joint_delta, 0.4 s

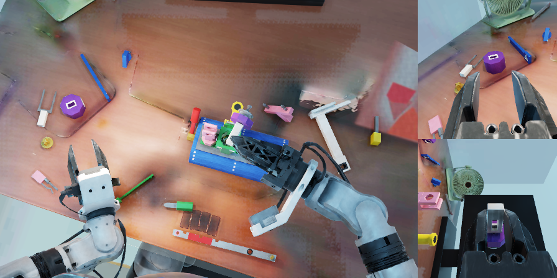R joints -34 -47 40 0 -37 -40 -8, 275 8 194, 26 96 1, 0 -1 100, 16. L joints 14 57 -45 -19 -29 -21 79, 222 265 73, 82 55 -12, 53 -83 -17, 34. Camera 97 3 961, 22 6 -97, 26 -96 0

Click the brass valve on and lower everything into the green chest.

R500500500500500500500484 L538493659437194529502499
